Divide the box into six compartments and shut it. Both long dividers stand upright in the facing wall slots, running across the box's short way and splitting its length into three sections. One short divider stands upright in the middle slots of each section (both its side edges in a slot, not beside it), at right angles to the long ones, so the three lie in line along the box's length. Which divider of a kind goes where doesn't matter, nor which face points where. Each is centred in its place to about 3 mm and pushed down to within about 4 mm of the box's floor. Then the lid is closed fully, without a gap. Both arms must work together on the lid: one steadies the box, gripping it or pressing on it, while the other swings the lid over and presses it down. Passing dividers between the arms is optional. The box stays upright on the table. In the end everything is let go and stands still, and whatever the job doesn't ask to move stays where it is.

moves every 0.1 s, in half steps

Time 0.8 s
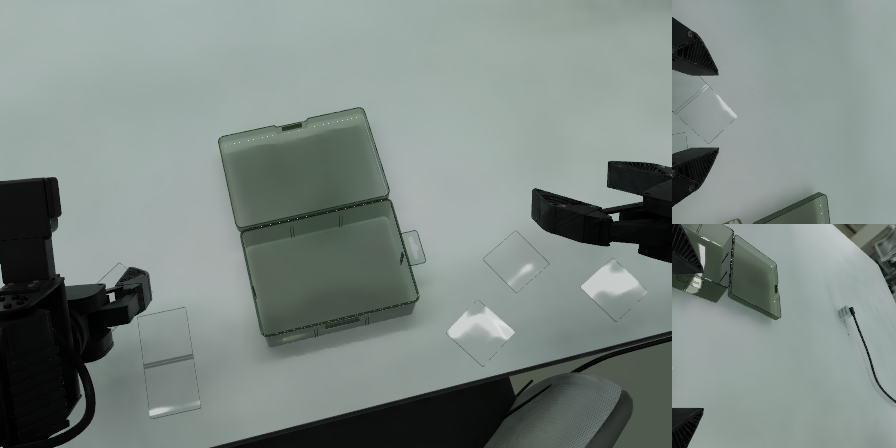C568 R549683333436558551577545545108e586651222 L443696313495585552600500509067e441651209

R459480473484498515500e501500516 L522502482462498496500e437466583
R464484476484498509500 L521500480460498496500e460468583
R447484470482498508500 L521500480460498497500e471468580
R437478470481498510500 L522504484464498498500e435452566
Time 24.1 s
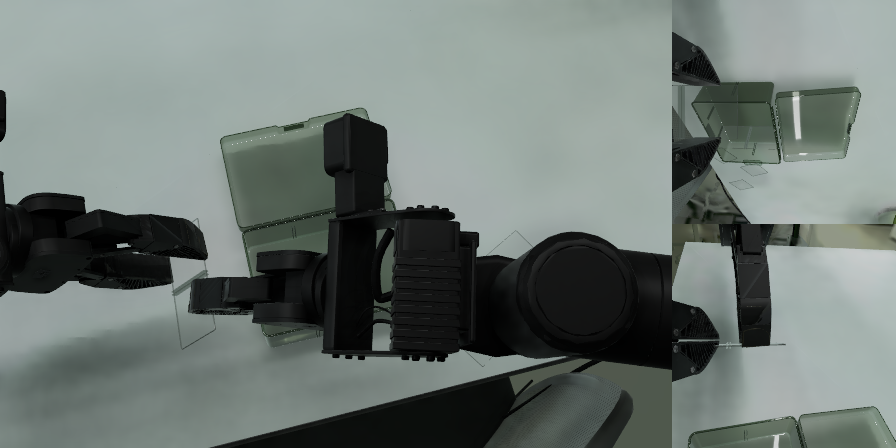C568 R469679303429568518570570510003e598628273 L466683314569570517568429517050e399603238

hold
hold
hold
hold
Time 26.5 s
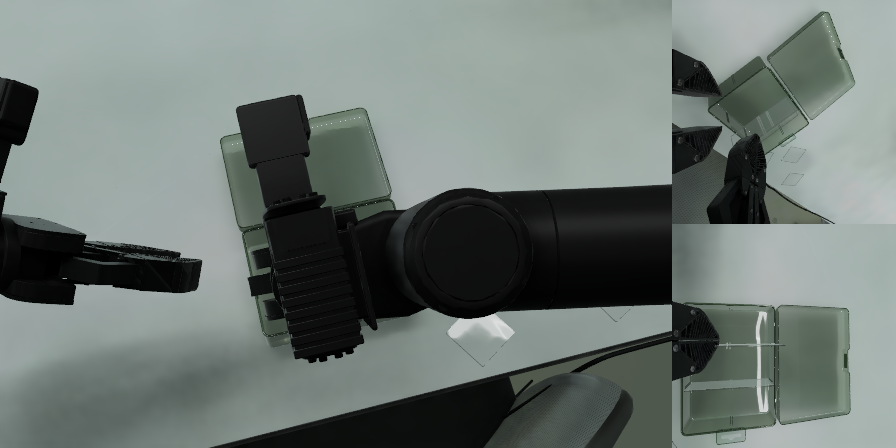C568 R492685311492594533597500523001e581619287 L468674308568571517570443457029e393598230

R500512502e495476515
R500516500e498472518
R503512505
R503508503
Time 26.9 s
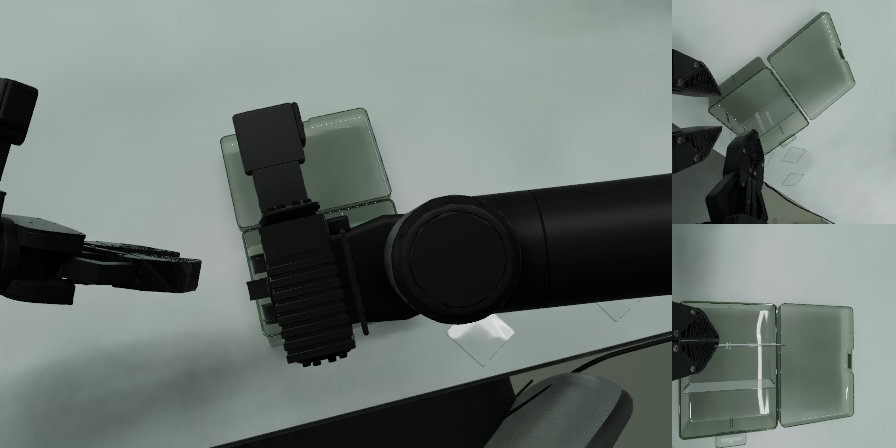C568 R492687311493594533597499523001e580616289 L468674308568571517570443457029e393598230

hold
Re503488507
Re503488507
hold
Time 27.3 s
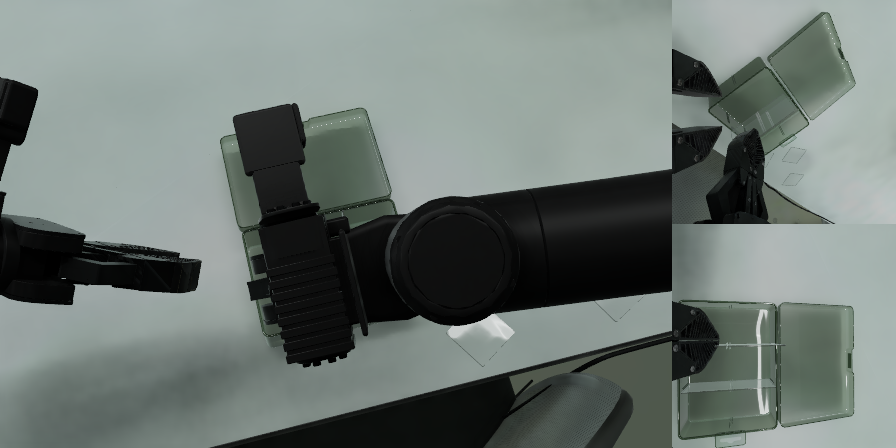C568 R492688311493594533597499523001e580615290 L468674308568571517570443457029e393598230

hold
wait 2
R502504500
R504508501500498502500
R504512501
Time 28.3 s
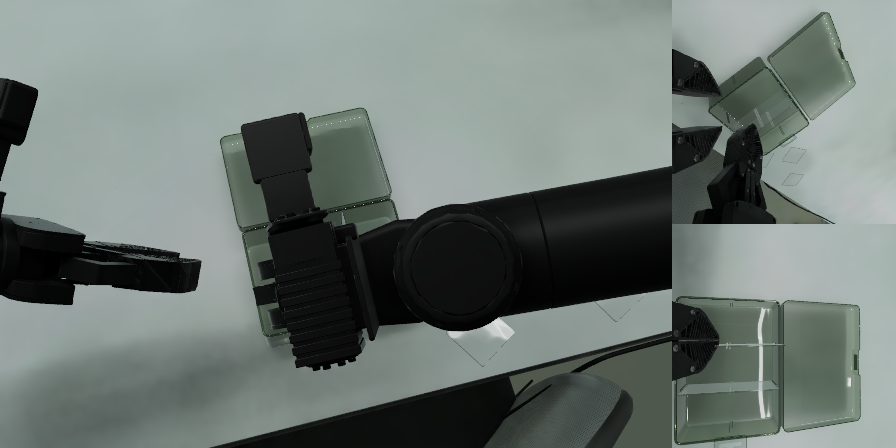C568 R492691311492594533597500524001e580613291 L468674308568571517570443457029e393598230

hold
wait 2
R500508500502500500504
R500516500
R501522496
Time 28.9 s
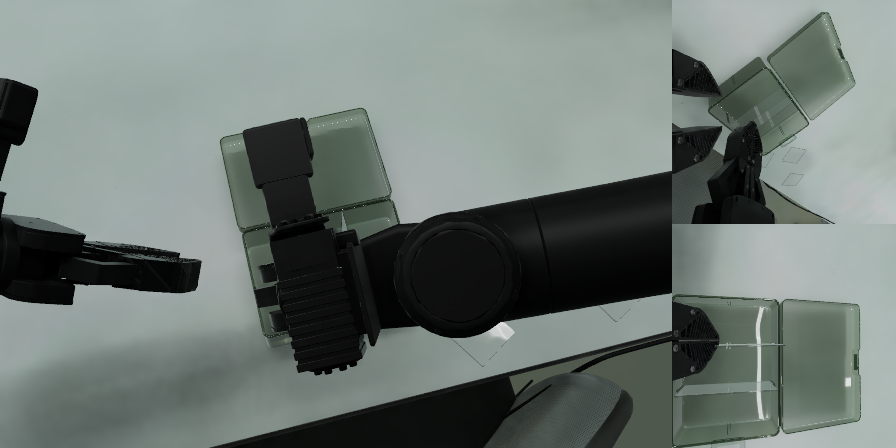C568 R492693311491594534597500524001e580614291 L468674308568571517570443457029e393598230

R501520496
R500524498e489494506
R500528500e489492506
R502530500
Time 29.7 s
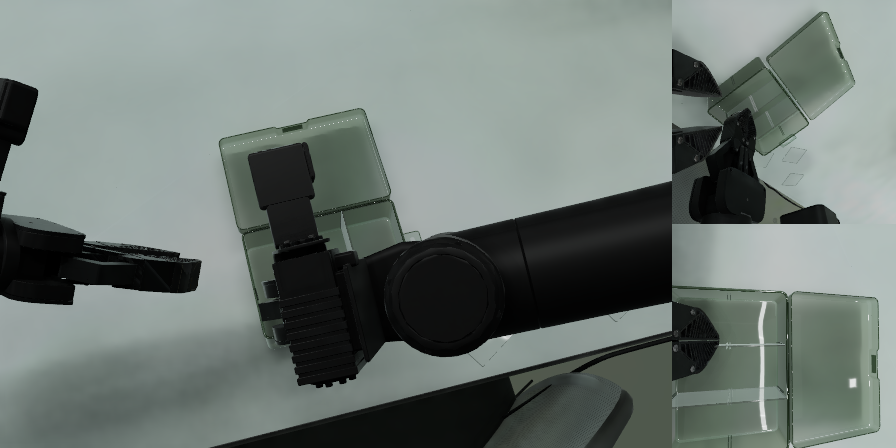C568 R493702311492594534597500524002e578614291 L468674308568571517570443457029e393598230

R500500500500500500511
R500474500500500500511e497480512
R500450500500500500505e503468517
R518438502497494497507
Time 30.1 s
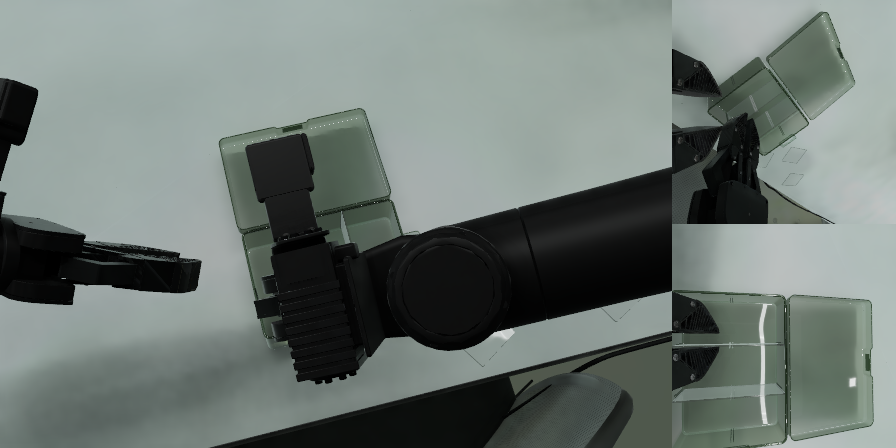C568 R493696310492594532597500525014e580611292 L468674308568571517570443457029e393598230

R542442497493488496505
R560466498491484494526
R568490496487482493524
R564504495487484493518
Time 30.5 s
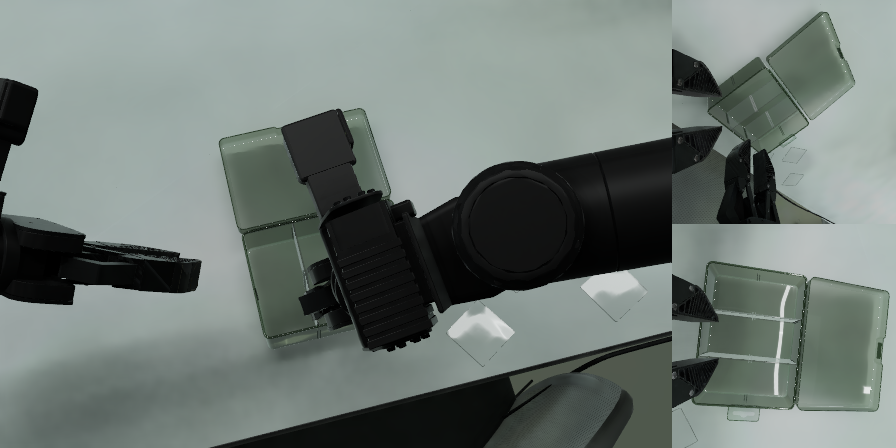C568 R505691308493597523593498536037e589603293 L468674308568571517570443457029e393598230

R566504496489484494528
R570506490487482493524
R565506493489484494517
R564506495489484494510
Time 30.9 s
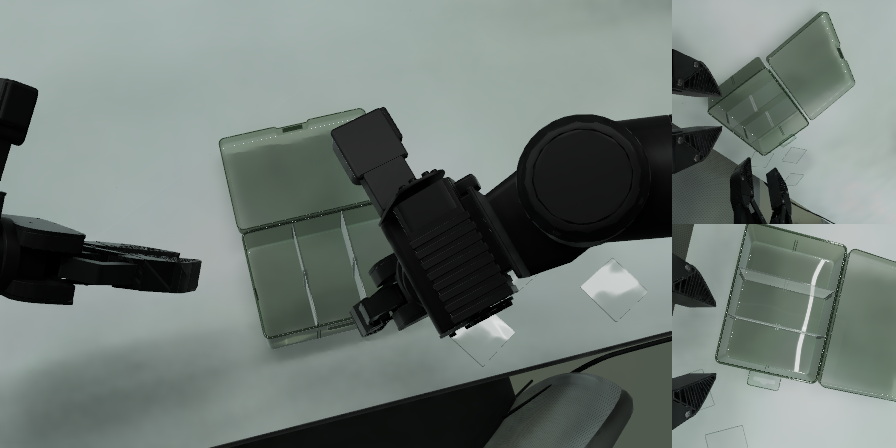C568 R517693306494599514588498548062e598598291 L468674308568571517570443457029e393598230

R567506494487482493506
R564506497489486494500
R537502500495492495500
R531502498495492497500
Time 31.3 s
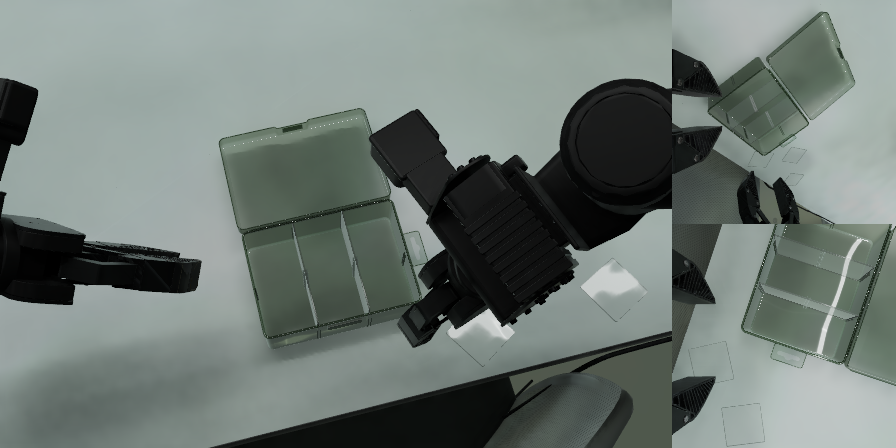C568 R527694304497600507583499556066e602595290 L468674308568571517570443457029e393598230

R529502496495490497500
R535502501497494495500
R525502499497494497500
R521502498496494499500
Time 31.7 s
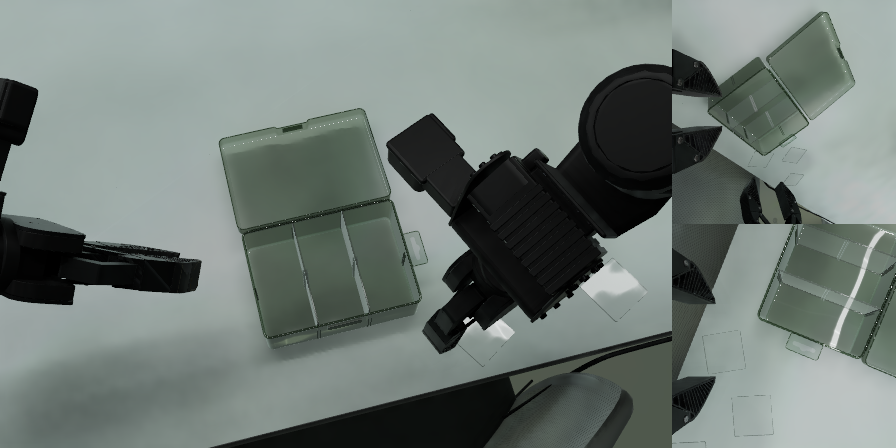C568 R533695304498600503580499560066e604594290 L468674308568571517570443457029e393598230

R518502500497496497500
R518502500497496497500
R516502499
R516500499498496498500
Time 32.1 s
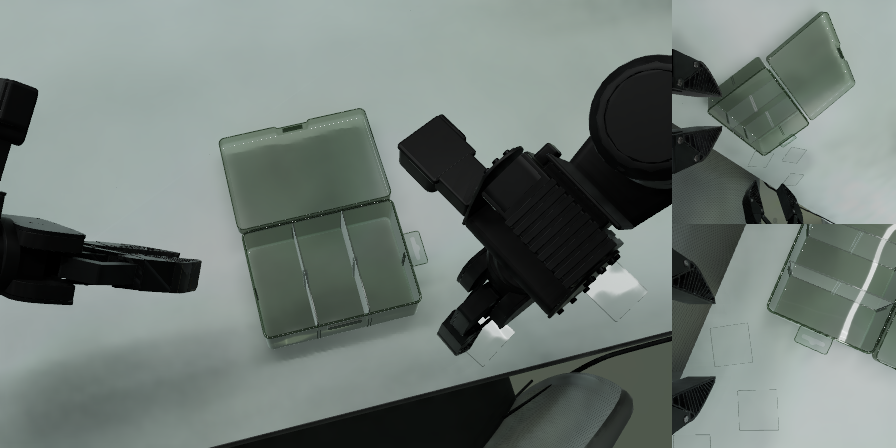C568 R536695303500600501578500562066e605593289 L468674308568571517570443457029e393598230

R513500499
R504500501
hold
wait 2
R500520498498486500500
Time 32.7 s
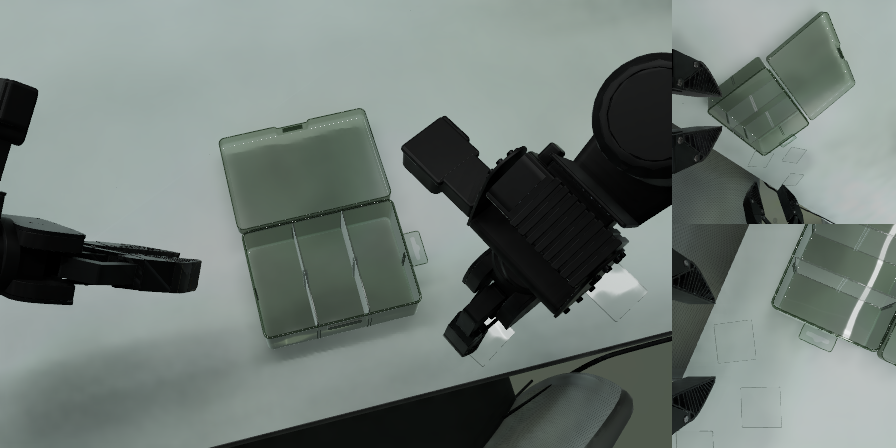C568 R537696303500600501577500564066e604593289 L468674308568571517570443457029e393598230

R497538495498474500500
R497556493498482500500
R499564494
R503564495
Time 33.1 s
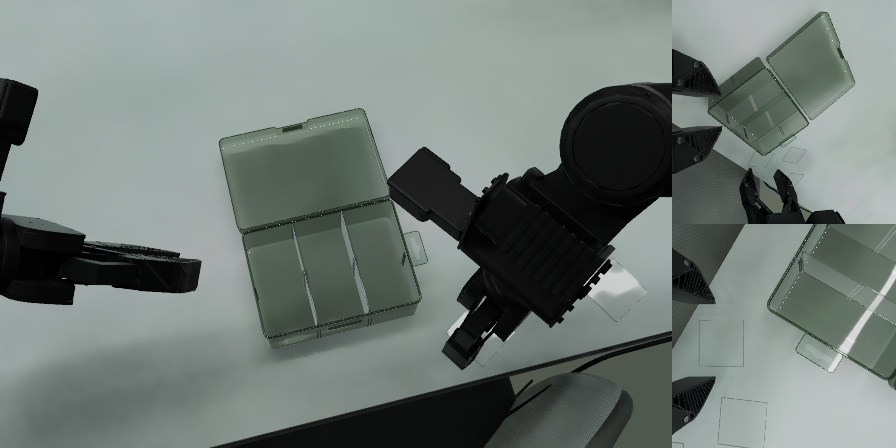C568 R536706303500600500570500572066e601597290 L468674308568571517570443457029e393598230

R501556494
R499538494
R499524496
R498512498500500500470
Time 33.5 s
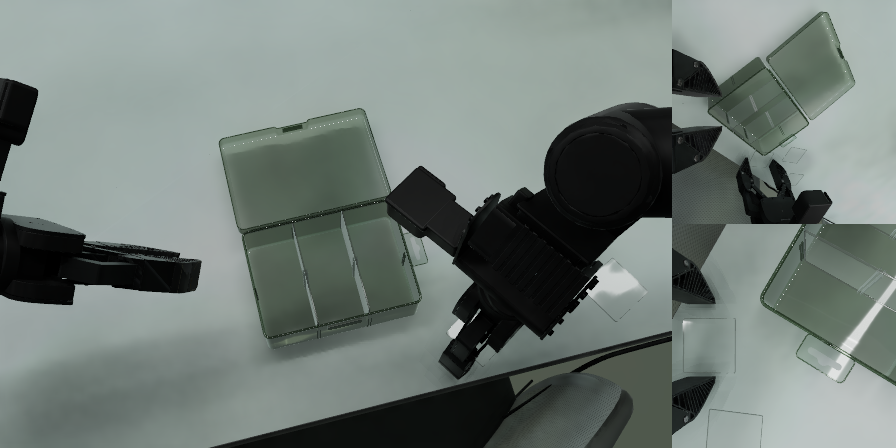C568 R537713303500600500570500572063e599600290 L468674308568571517570443457029e393598230

R500504498500500500470
R500502498500500500477
R502504498500502500489
R502504498500502500488
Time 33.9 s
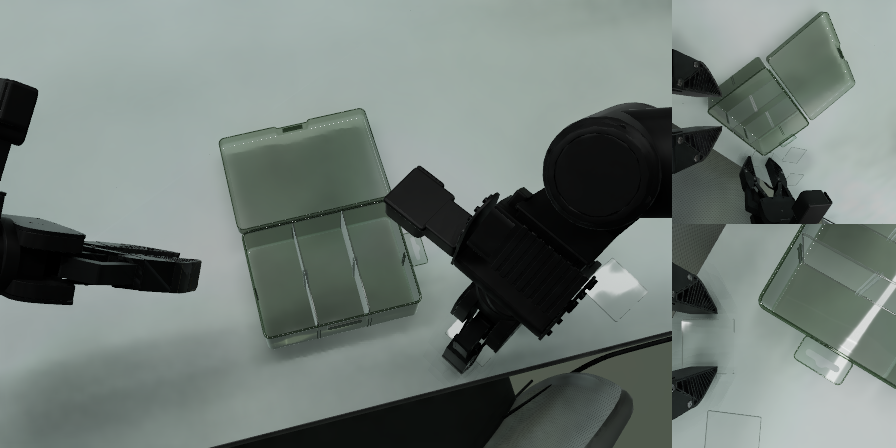C568 R536713303500600500570500572049e599600290 L468674308568571517570443457029e393598230

R502504498500500500488
R502476500502500500490
R500446502505500503490
R495452505503498505490e527488489
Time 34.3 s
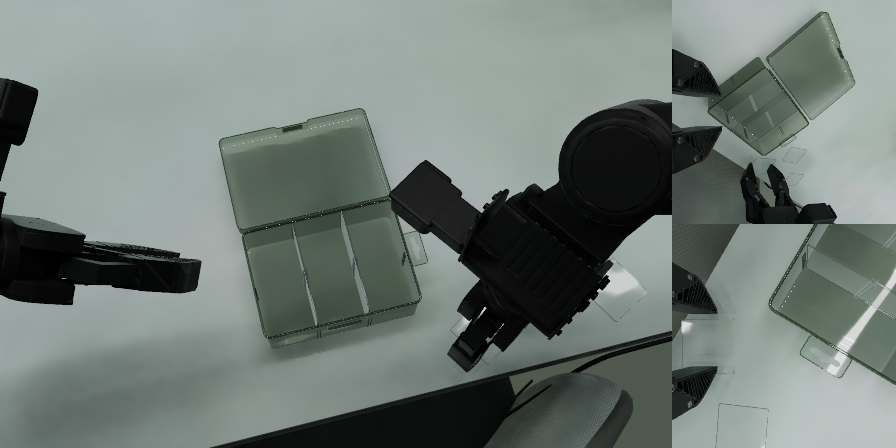C568 R536707303499600501570500572049e602598289 L468674308568571517570443457029e393598230

R487460514511496517490e541494478
R482462517519494527490
R482458517522494529490
R480460516522492529490
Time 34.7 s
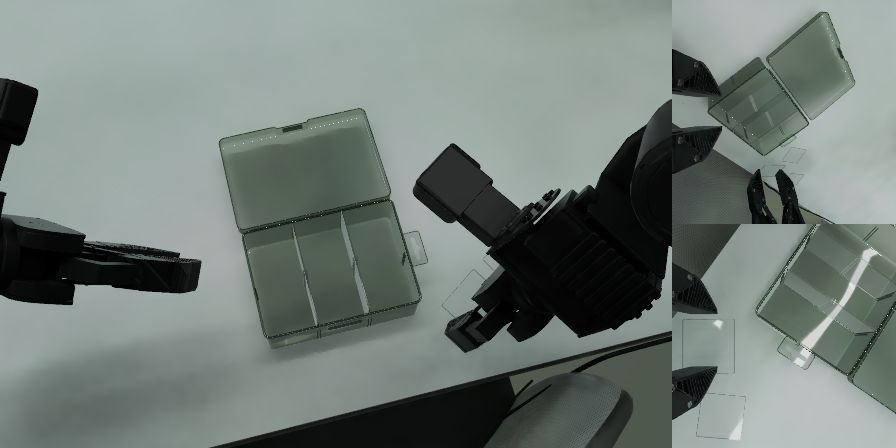C568 R533699307481597515566501575049e613596283 L468674308568571517570443457029e393598231

R481464512519492527490 L527496506
R485468511515494524490 L557492512
R488474510512496519490 L565490512
R490476510515496517490 L563488513
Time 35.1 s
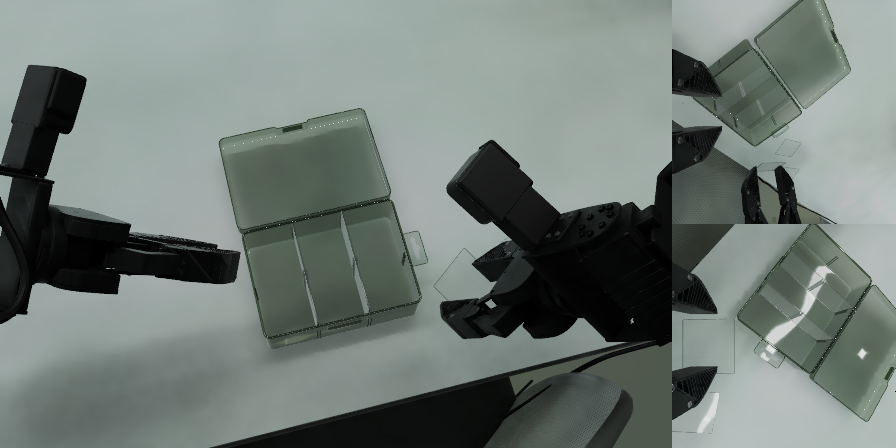C568 R530693310466591525562502579049e621594276 L477673310568571517570443458029e396599235

R485472511516494522490 L566488516
R489476506512496519490 L562490515
R492478507513496517490 L560490515
R486476509516494522490 L564490518
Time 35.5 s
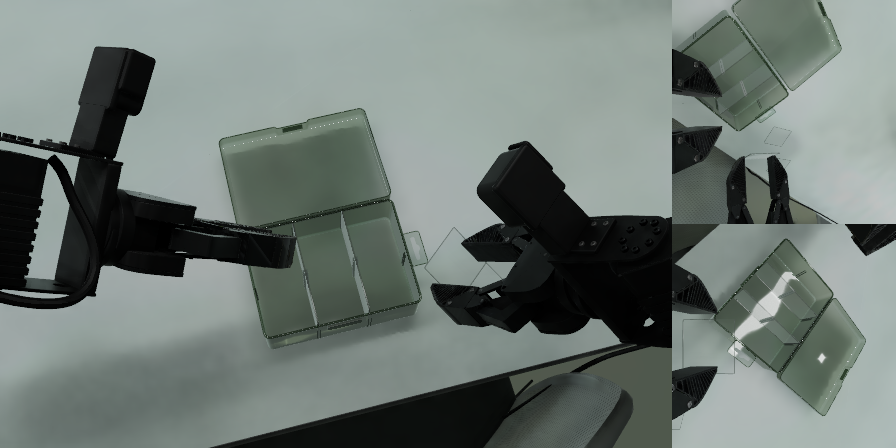C568 R527687313452581533558502581049e627592270 L490671312568571517570443458029e401601241

R490480508512496519490 L562488515e531524529
R493482505511496517490 L562488515e533524528
R488476508514496519490 L562490515
R492480507513496517490 L561490511
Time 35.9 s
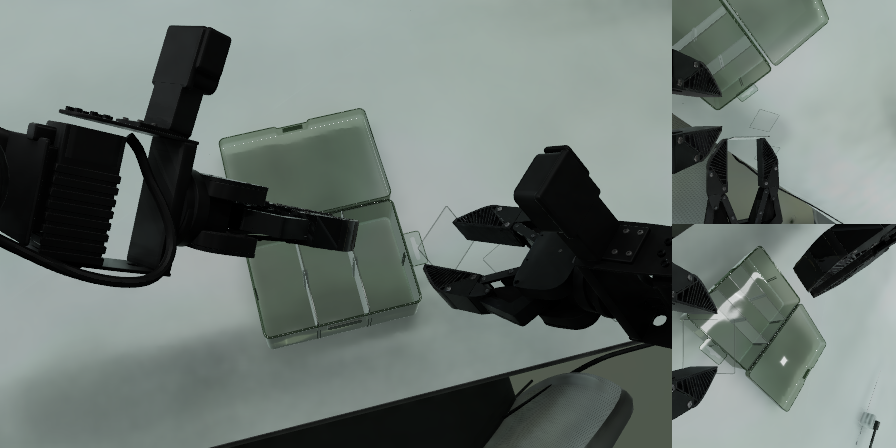C568 R524683316441571538555501583049e630591265 L501669315568571517570443457029e407605247

R498492500506498509490 L533494509
R497494503505498507490 L527496508
R495490505506498509490 L527496510
R497490505506498509490 L531494507
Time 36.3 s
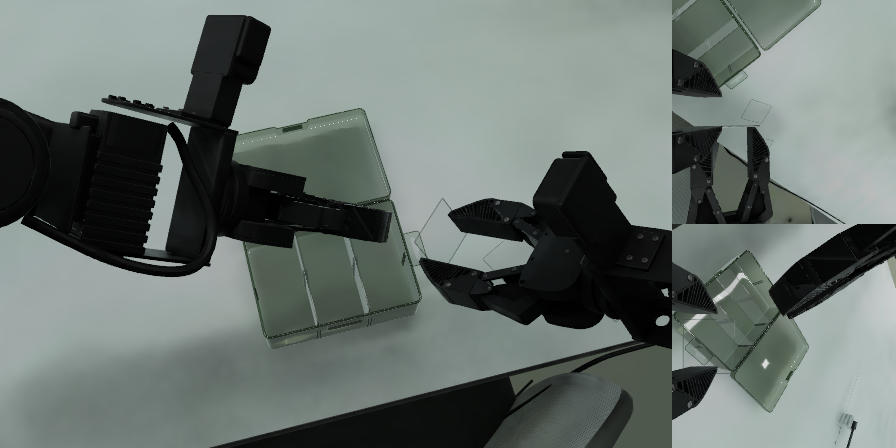C568 R523680317435564541553500585049e631591263 L509668317568571517570443457029e411606250

R500494502505498507490 L523496507
R500496502503500505490 L517498506
R500496502503500505490 L515498505
R498496502503500505490 L513498505
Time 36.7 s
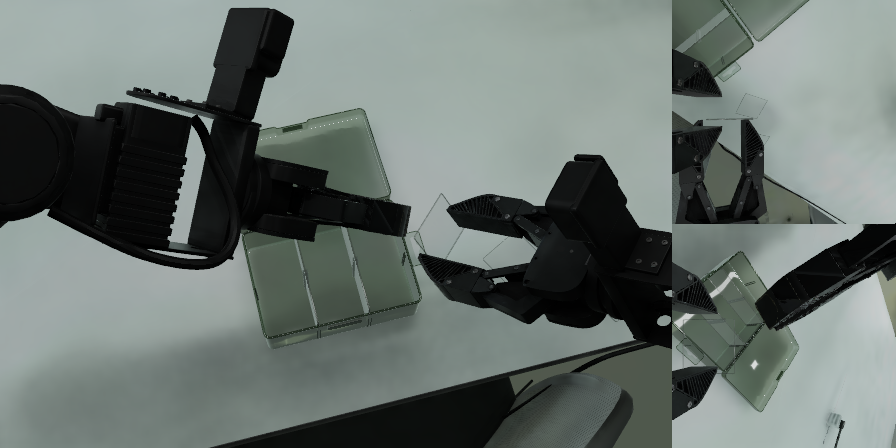C568 R522678317432560542552500585049e632592262 L512668317568571517570443457029e413606252

R500498502503500505490 L513498505
R498496502503498505490 L513498505
L510498502
L504500501
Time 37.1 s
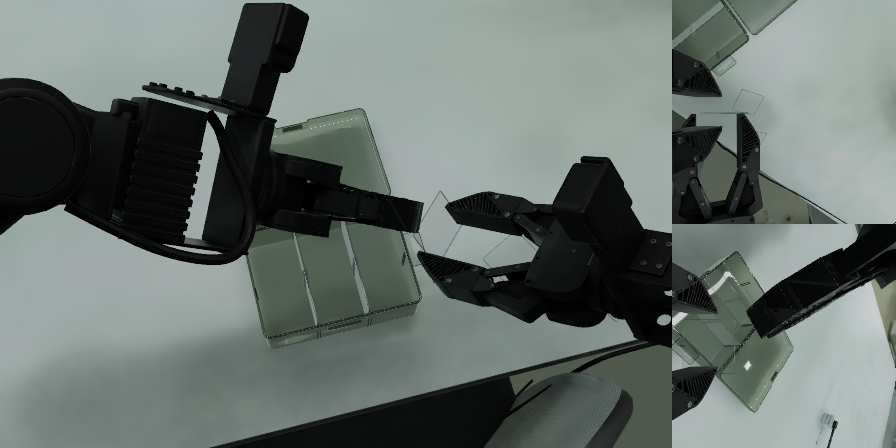C568 R522678318430558542552500586049e632592262 L515667318568571517570443457029e415606253

hold
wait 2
L523520509
L544538516498498500500
L538530506
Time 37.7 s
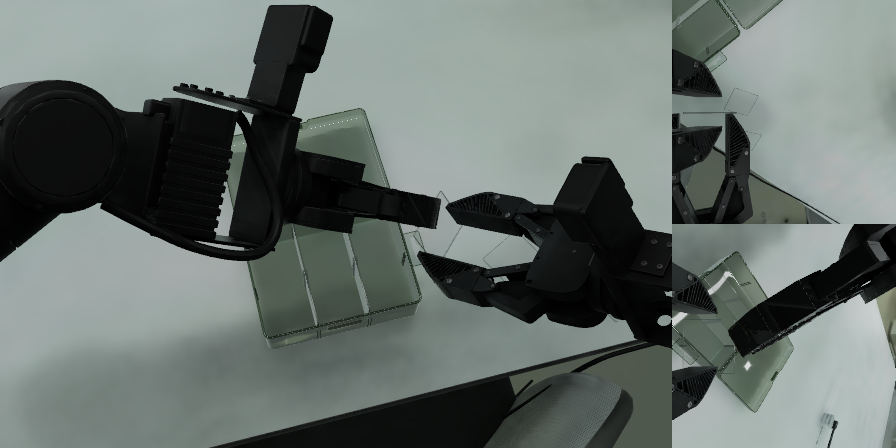C568 R522678318430557542552500586049e632592262 L520671320568571517570443458029e419608256

L520520502
L511516504
L510512500500500500471
L504506499500500500471
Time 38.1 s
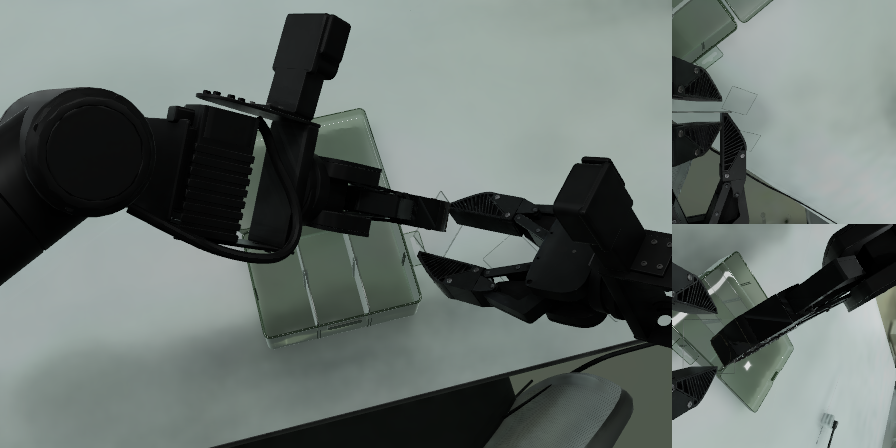C568 R522678318430557542552500586049e632592262 L522673321568571517570443458012e421609257

L500502500500500500480
hold
hold
hold
hold
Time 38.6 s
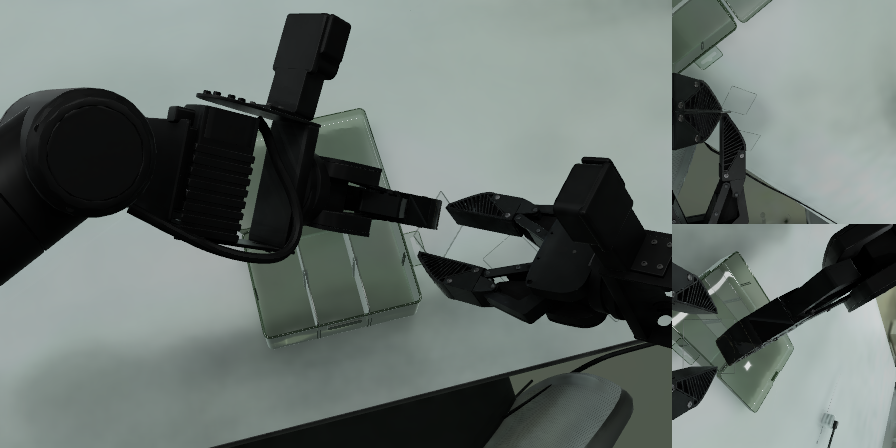C568 R522678318430558542552500586049e632592262 L522673321568571517570443458001e421609257

R502498500500500500514
R502498500500500500514
R511490494500500500516
R519480488500500500509
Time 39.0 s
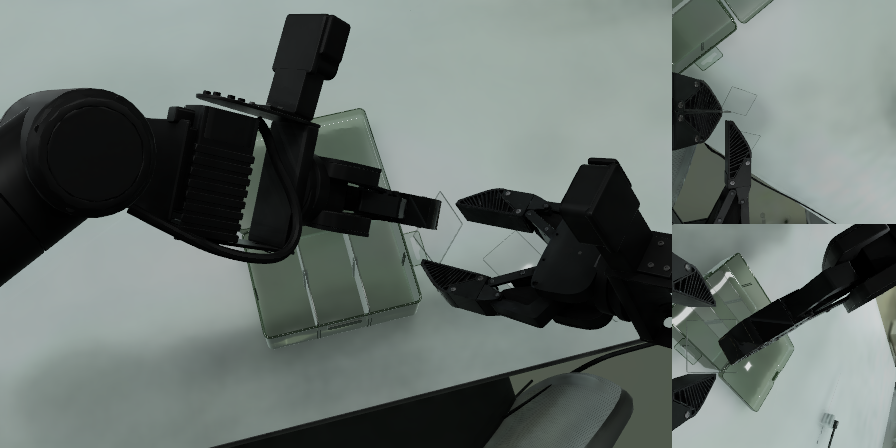C568 R524677317430558542552500586063e633591260 L522674321568571517570443458001e422609257

R538482484495502493505 L496504499507512506500
R551488482491504486500 L490510498516526512500
R541506499486506481500 L489508502519530514500
R528522512481508475500 L489508502521530515500
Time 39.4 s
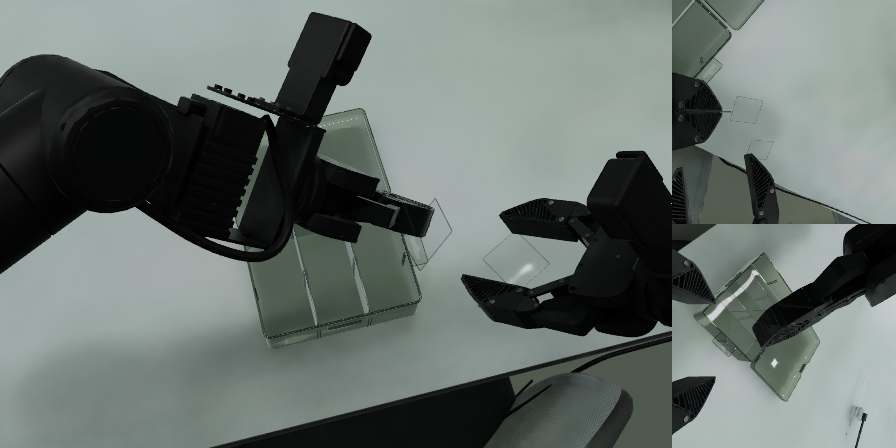C568 R532677314437567539554502584066e636586256 L520676320566574514567451444001e423606259

R517528518481508473500 L490510500521530515500
R516528520483506474500 L490510498519530514500
R517532518481506473500 L490510498519530514500
R518532520481506473500 L490510498519530514500
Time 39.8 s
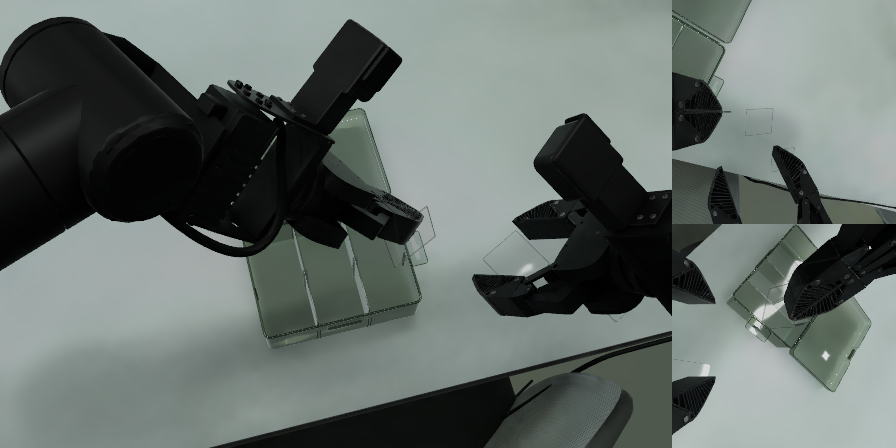C568 R537685315454584531560503580066e631588264 L517679320560579512557468424001e423602261

R516530522481506473500 L490510498519530514500
R518532522481508473500 L490508498521530515500
R516532520481508473500 L490508498521532515500e503488505
R519534518481506473500 L490510498519532514500e503490505
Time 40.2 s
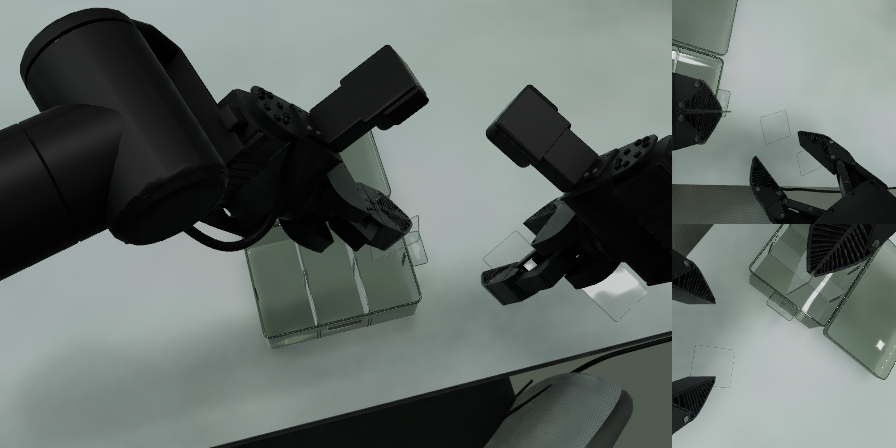C568 R542693318474595519565503576066e622591276 L515681320554583511541486410001e424598263

R517532518483506476500e443524547 L493510496517528514500
R515528516484506480500e449524538 L495508497514524511500
R509524508487504485500 L497504497512518509500
R505512507494502491500 L498502500507510506500
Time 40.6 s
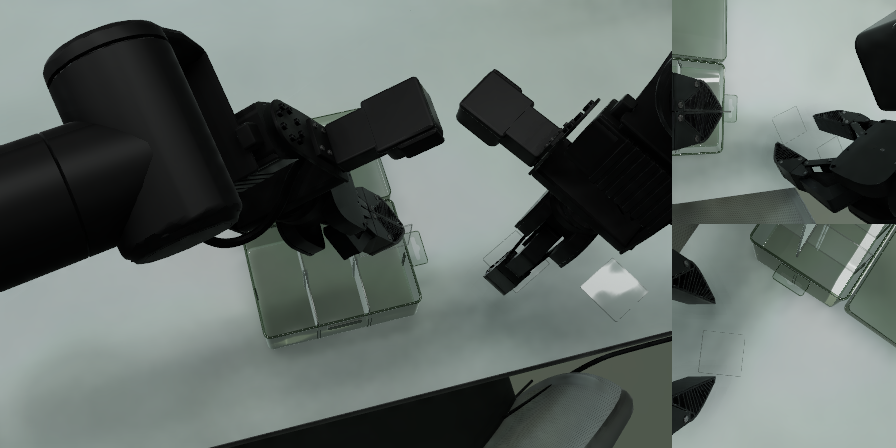C568 R545699321489599509568501573066e611595285 L513684320548587512526499403001e424596264

R503510505493502492500 L502504498
R507512504492502490500 L502506502
R507512504494502491500 L500508502
R507510504493502492500 L500508498
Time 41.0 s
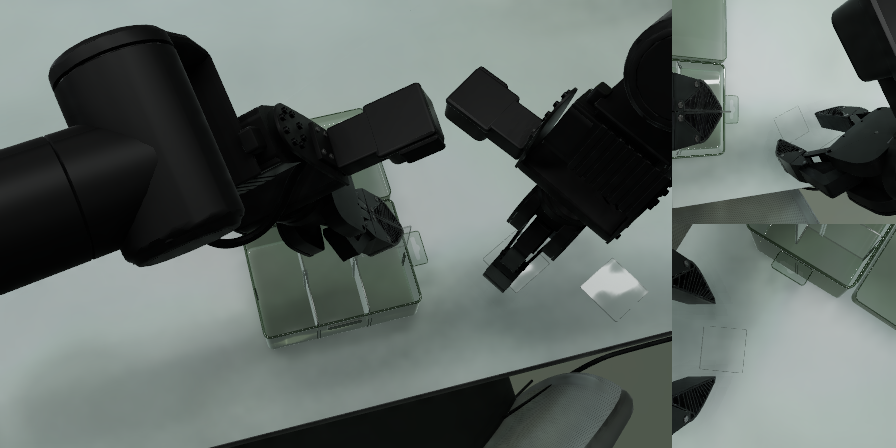C568 R546702322495600504569500572066e606596288 L513685320548587512525500403001e425596264

R507512504491504492500 L502508498
R507512504494504491500 L502510500
R503506503497500493500 L502506500
hold
